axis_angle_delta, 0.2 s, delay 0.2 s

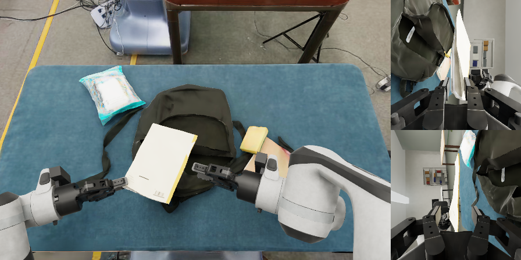R 372 -26 208, 35 91 -23, -8 -21 -97, 51. L 347 192 184, 31 -93 -18, 6 -17 98, 23. Camera 221 -17 851, 39 1 -92, -1 -100 -1

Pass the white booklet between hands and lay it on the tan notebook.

right position: 0.0 0.1 0.1; rotation: 0.74 -0.63 -0.22 0.2; gripper: 5.1
left position: 0.0 0.1 0.1; rotation: -0.68 -0.15 -0.72 0.4; gripper: 0.0
